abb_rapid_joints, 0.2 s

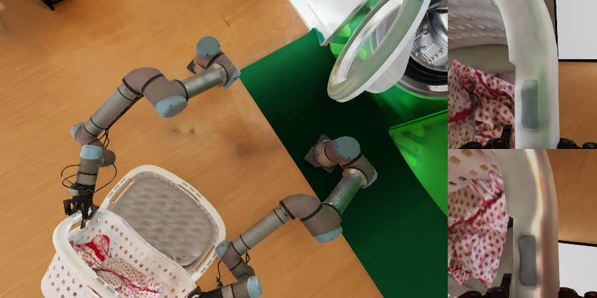R joints 254 -25 41 -183 -108 -2, -1006 -189 475, -81 55 -20, -54 -83 -12, 39. L joints -104 -34 59 -190 -53 -182, -981 361 475, -89 -40 -21, -39 91 -11, 39. Camera -602 61 1700, 18 0 -98, 58 -81 10
T_ROB_R: MoveAbsJ [254.4,-24.9,40.8,-182.9,-108.3,-2.4], vmax, fine, tool0;
T_ROB_R: g_MoveTo 39.3;
T_ROB_L: MoveAbsJ [-104.0,-34.2,58.9,-190.2,-52.7,-182.0], vmax, fine, tool0;
T_ROB_L: g_MoveTo 38.6;

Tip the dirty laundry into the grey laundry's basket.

T_ROB_R: MoveAbsJ [254.0,-20.5,40.6,-199.4,-107.6,0.7], vmax, fine, tool0;
T_ROB_R: g_MoveTo 0.0;
T_ROB_L: MoveAbsJ [-104.2,-28.7,57.3,-209.1,-51.7,-178.9], vmax, fine, tool0;
T_ROB_L: g_MoveTo 0.2;
